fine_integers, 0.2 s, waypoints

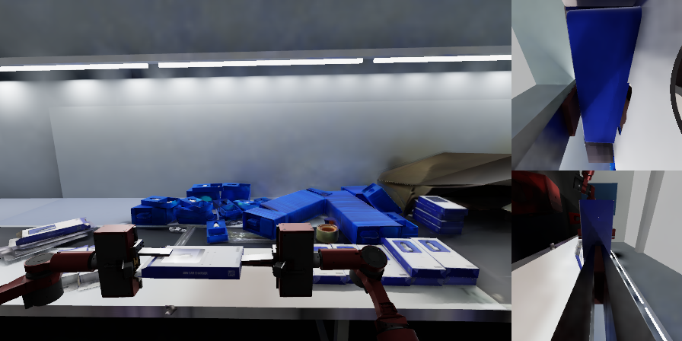R 580 18 161, 0 100 0, 0 0 100, 0. L 593 208 159, 1 -100 0, 0 0 -100, 28. Base. Camera 70 0 462, 98 -1 -18, -1 -100 -1
58021,1843,16125,-13,22170,22203,0,59337,20802,15933,-162,22194,-22144,2843,0,0,0

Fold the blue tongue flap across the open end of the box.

58021,1843,16125,18,22185,22218,4000,59104,20655,16044,-35,22206,-22178,2423,-3,0,2
